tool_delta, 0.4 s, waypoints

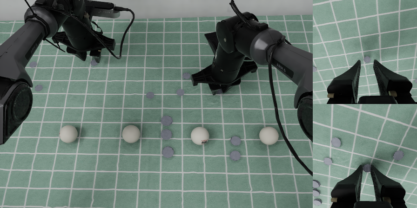R 124 675 400, -1 100 6, 97 0 23, 21. L -191 656 489, 1 99 11, 98 1 -17, 30. Camera 689, -4 88 47, 100 4 0

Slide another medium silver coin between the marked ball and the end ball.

R437500498500500499495 L500500500500500500499
